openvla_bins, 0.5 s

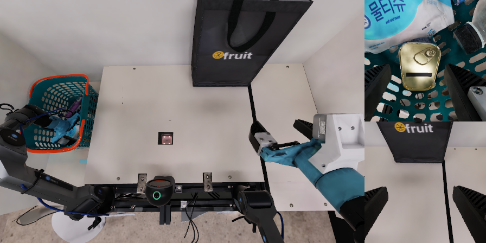R 238 11 359, -3 -53 84, 100 -5 1, 93. L -522 69 760, 22 38 90, 59 -79 19, 76. Camera 812, 0 -30 -95

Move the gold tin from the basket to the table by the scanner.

128 128 128 128 128 128 255 129 133 142 128 128 128 204
